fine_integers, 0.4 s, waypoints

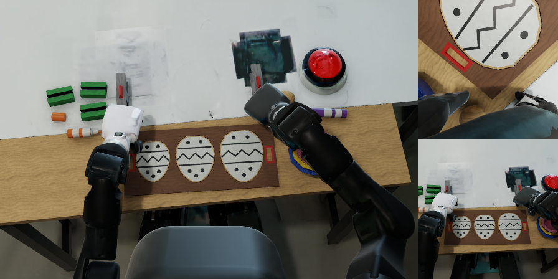R 526 -129 35, -11 -11 -99, 71 68 -15, 55, tips -31 95 173, -36 168 184, -33 98 111, -53 109 113, -68 107 107. L 499 167 42, -15 3 -99, 98 -11 -15, 55, tips -27 120 120, -21 202 116, -5 129 78, 15 132 75, 29 135 74. Camera 20 3 1215, 37 0 -93, 0 -100 0
52616,-12901,3477,-12067,-28329,2194,5548,-3077,9483,17318,-3593,16824,18405,-3287,9791,11135,-5260,10928,11288,-6770,10733,10688,49892,16710,4221,-22474,-20169,1393,5541,-2696,12018,12001,-2075,20228,11613,-495,12854,7776,1475,13194,7483,2884,13550,7374

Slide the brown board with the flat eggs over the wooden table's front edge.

52400,-12801,1936,-12088,-28334,2153,6035,-3075,9515,17309,-3593,16765,18410,-3287,9791,11135,-5260,10928,11288,-6770,10733,10688,49464,16528,2395,-22432,-20170,1543,5961,-2693,12044,11997,-2068,20159,11638,-495,12854,7776,1475,13194,7483,2884,13550,7374
